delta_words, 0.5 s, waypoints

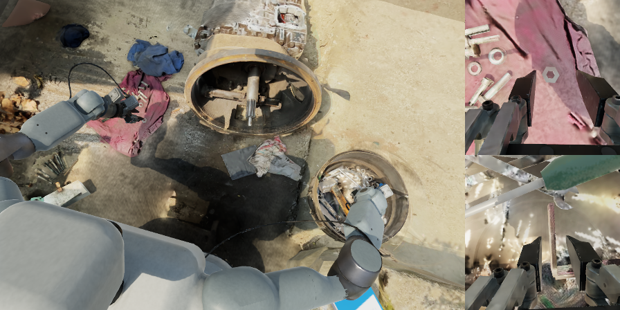R 519 1346 131, 21 97 12, 48 0 -88, 25. L -400 1299 491, 32 92 22, 57 0 -82, 38. Camera 1389, 0 97 24, 100 0 0

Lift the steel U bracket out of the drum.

R right 1 away 1 close 25 L open 1
